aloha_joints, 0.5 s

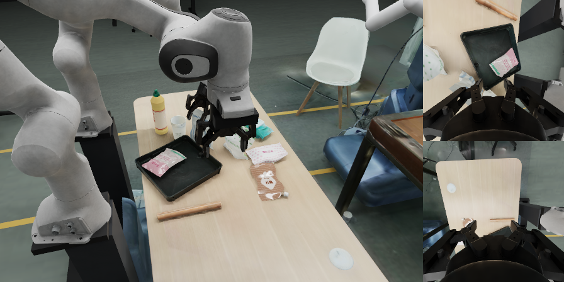R joints -5 -22 -8 -144 -4 122 35, 403 -351 418, 0 0 -100, -100 2 0, 85. L joints -1 22 -10 -129 -10 126 36, 422 129 193, -42 -13 -90, -90 -7 43, 52. Camera 232 -887 909, 19 75 -63, 97 -25 0
[-0.016, 0.376, -0.168, -2.247, -0.178, 2.204, 0.630, 0.61, -0.094, -0.385, -0.136, -2.515, -0.063, 2.132, 0.616, 1.00]

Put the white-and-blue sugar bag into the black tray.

[-0.025, 0.183, -0.069, -2.413, -0.147, 2.487, 0.253, 0.61, -0.094, -0.385, -0.136, -2.515, -0.063, 2.132, 0.616, 1.00]
